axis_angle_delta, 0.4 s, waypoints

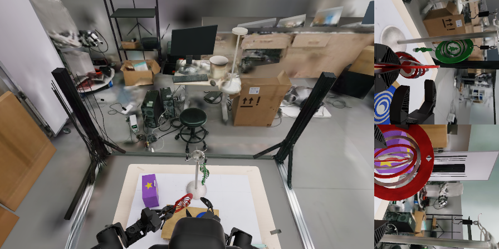R 366 11 217, 77 64 0, 64 -77 1, 94. L 318 109 235, 61 -73 -30, -77 -64 0, 4. Camera -75 20 1256, 71 2 -71, 2 -100 -1

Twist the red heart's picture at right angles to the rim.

right position: 6.6 -6.9 3.9; rotation: 0.14 -0.05 0.99 3.7
left position: 9.1 4.0 3.8; rotation: 0.58 -0.32 0.75 23.4; gripper: 0.0
